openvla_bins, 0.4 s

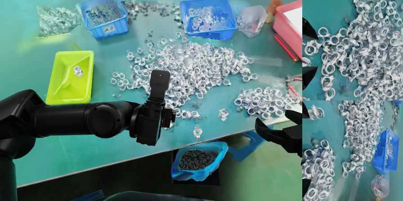R 390 47 585, -13 -48 87, 97 -25 1, 94. L 40 39 625, 18 -4 98, 97 16 -17, 48. Camera 698, -8 -43 -90

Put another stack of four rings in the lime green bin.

128 128 128 128 128 128 255 166 149 115 127 126 127 132
